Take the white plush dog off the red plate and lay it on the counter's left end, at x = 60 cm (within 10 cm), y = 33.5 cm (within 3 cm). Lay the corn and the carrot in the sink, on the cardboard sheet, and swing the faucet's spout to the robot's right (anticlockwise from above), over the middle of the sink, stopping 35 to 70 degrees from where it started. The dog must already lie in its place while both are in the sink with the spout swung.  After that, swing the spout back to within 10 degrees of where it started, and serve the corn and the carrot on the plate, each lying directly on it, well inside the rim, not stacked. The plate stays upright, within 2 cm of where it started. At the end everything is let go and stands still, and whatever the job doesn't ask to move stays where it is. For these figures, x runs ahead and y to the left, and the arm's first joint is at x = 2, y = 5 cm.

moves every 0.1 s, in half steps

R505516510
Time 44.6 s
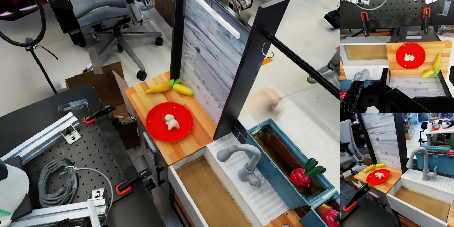C555 R453587360512599498453507588087e353516285

R511530521
R521562542
R530588562
R538620583500502502471
R543640597500502502471
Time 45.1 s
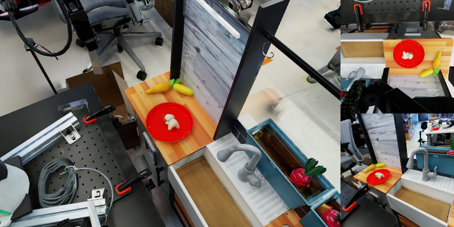C555 R457597366514599499452508587084e357513289

R547652606500504504473
R549658608502506504484
R553658606502508504494
R555656602502510504500
R557654604502512504500
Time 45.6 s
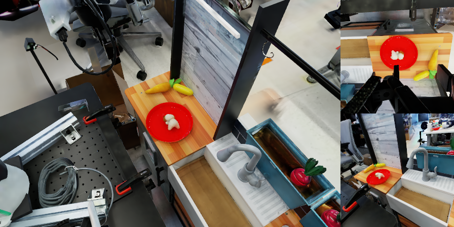C555 R463627384514599499454507588058e384505309

R557654608504512504500
R558656612504514506500
R558658614506514506500
R562660619508516507500
R566660619508516507500
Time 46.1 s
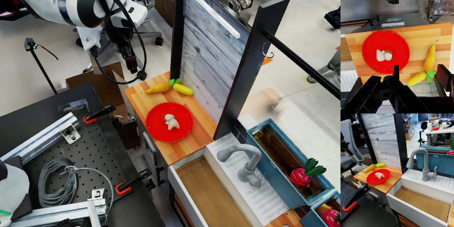C555 R471653401512599500460505591058e416511327

R572662619508516505500
R574662623506516504500
R574662623506514502500
R576660622504512500500
R573648607504508498500
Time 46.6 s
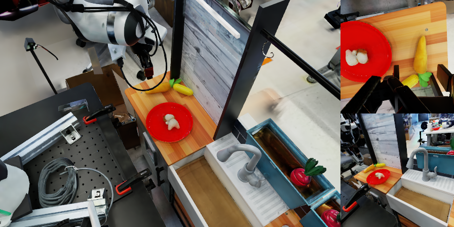C555 R481679419508600502467500594058e439532344

R568636595502506496500
R555608570502504496500
R545584551502502494500
R534552534500502494500
R528526524500502494500
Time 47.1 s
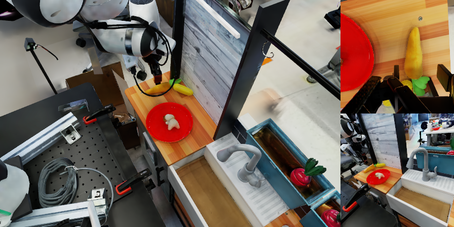C555 R486697428507600503468499595058e446549354

R523510518500502494500
R519502511500502494500
R516500507500502494500
R514500507500502494500
R510502505
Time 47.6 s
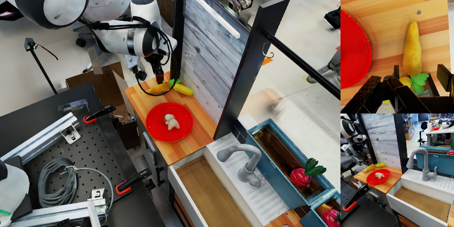C555 R488697429509600503469500595058e446551355

R506502504
R504502504
R502502502
hold
hold
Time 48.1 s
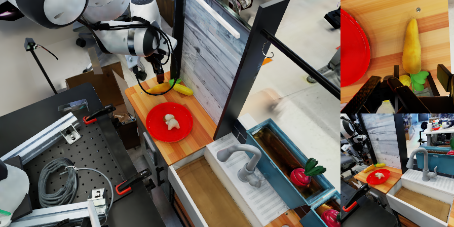C555 R489697430510599503469500595058e446551355

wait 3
R502518498
R506536498
R510564501
R514584503
R514586507
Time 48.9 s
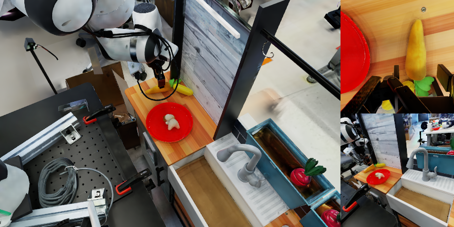C555 R490705428510599503470500595058e447556357

R511580509
R511560511
R511542513
R509524511
R509510509
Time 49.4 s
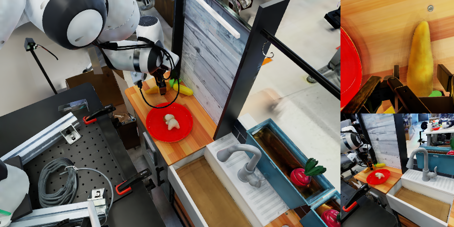C555 R491715429509599503470500595058e449565359

R506504506
R506502504
R504502502498500500460
R502502502498500500460
R502502500498500500460
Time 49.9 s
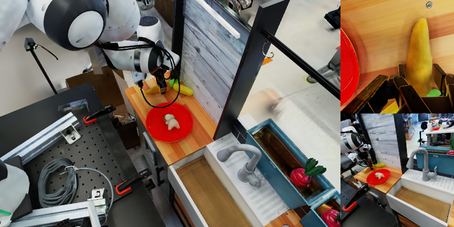C555 R492715430510599504470499595040e449566360

R500504498498500500460
R500502498498500500465
R500502498498500500471
R496488496498500502471
R492474493500500502471
R487450491
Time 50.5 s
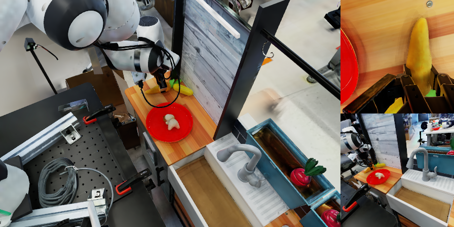C555 R492715430511599504469500595029e448566360

R481428487
R475420484
R471422480
R471442478
R471460478496502504490
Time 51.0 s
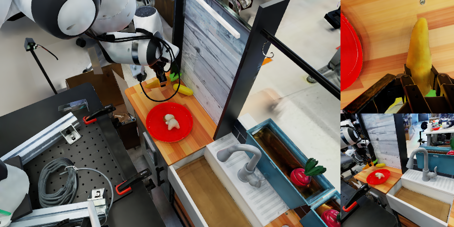C555 R492707431512599505468499595029e447559359

R473474478496502506490
R475482480498502506490
R479484485498502504490
R481484485
R483482489
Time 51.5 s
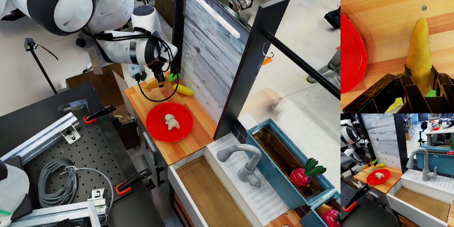C555 R490705429511599503468500595029e446557358

R489484491
R492490493
R498496496
hold
R502506500
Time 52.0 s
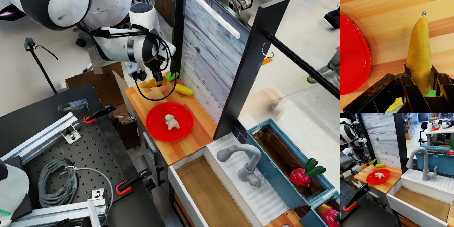C555 R488703428510599503469501595029e446554358

R504506502
R504506504
R502506506
R502506506
R502506506
R504506504
R504506504
R504504504
R504504504
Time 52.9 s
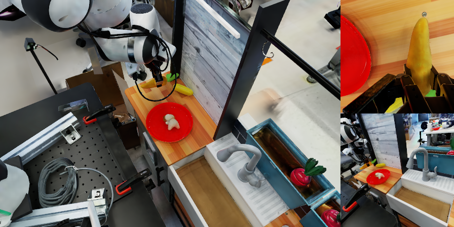C555 R488704428510599503469500595028e446554357

R504502504
R504502504
hold
hold
hold
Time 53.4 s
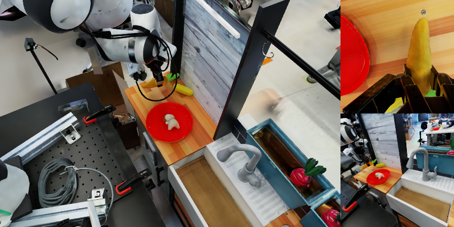C555 R489704428510599503470500595028e446555358

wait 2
R507498482
R514496465500496500490
R531494426500488500490
R542490393500482500490
R550480357502472500490
R554468335502464500490
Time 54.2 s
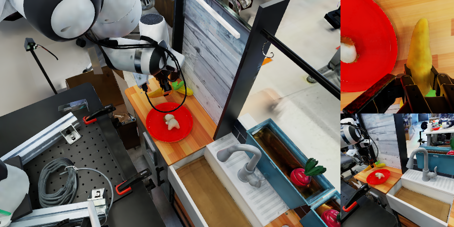C555 R497705415509600503462501592028e451554350

R546454323502456498490
R535444320502450498490
R518438327502446500490
R506436330504444500490
R499438336504442500490
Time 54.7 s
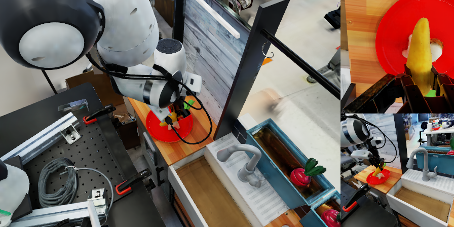C555 R507700383507600505437501577028e458545329

R497442337504442500490
R499454342504442500490
R503464346504442498490
R512478351504444498490
R518490355502444498490
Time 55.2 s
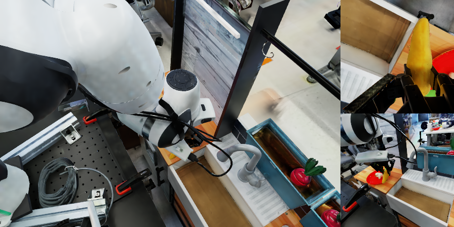C555 R512695352504600508415500552028e459540305

R532500360502448498490
R540510364502448498490
R559516374502452500490
R576522381502454500490
R600528391502460500490
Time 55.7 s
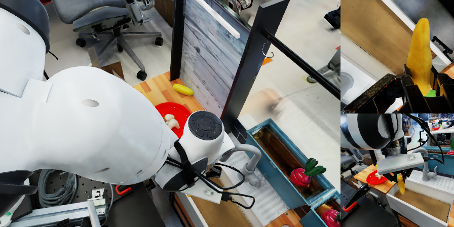C555 R523696325502600509403500525028e459544285

R615536398502466500490
R614556416504476500490
R607574433504484500490
R583608458506492500490
R564634474504496502490
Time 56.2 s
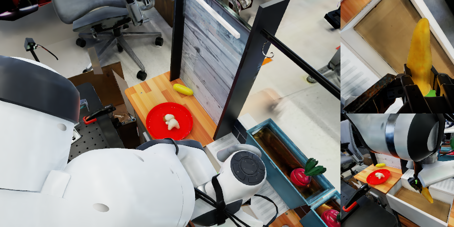C555 R541705308502600509401500513028e462559275

R541646489
R528650494
R520634501
R520618503
R522592504498496496490
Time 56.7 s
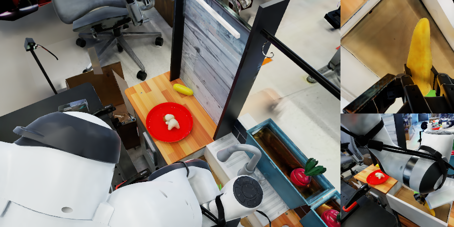C555 R542729307499599511401497514028e467580276

R522574502498496494490
R520554501498496494490
R518540501498496494490
R516524501498498494490
R516514503498498494490
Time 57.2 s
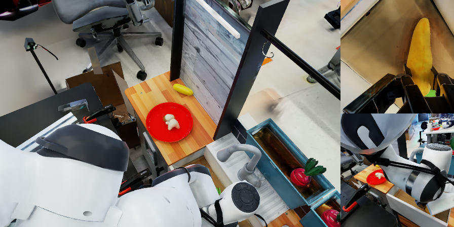C555 R544737307499599511401497513028e468589277

R514508503498498494490
R512506503498496494490
R510506503498496494521
R508508503498496496521
R506506502498498496521
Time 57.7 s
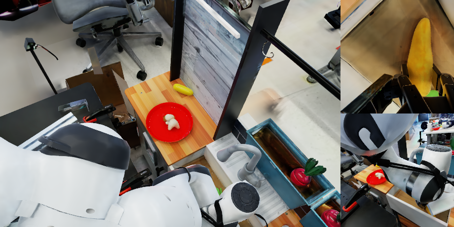C555 R545738307500599511401499513040e468590278

R504504502498498498513
R504502502
hold
hold
hold
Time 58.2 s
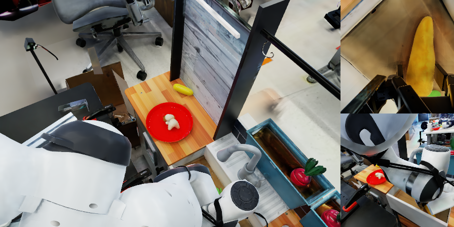C555 R545738307501599510401500512048e469590279

hold
hold
R500482500
R498462500
R496422502
R490384503
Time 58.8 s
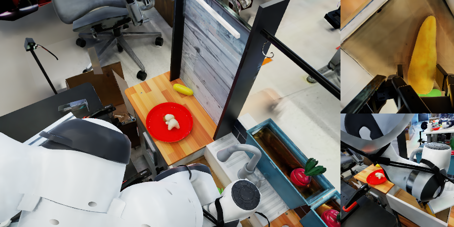C555 R547735307502599510401501512048e468587279

R463354513
R434340521
R389348536502502506525
R352364550502504506525
R323386568502498506522
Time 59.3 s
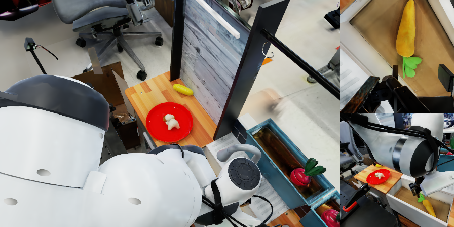C555 R540714314503599511401502510065e466565280

R308400581500492506513
R313414597496482506500
R324422610494474504500
R351430630492468503500
R374436642492466501500
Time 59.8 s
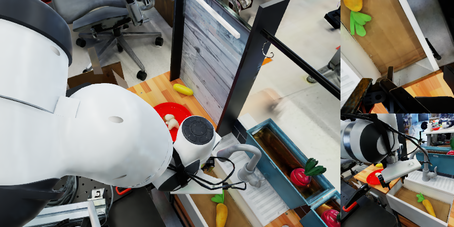C555 R513703337499599513400500495073e462547289

R405440652492464499500
R429442659494462498500
R451448661494464498500
R461454658494466500500
R476470637492474501500
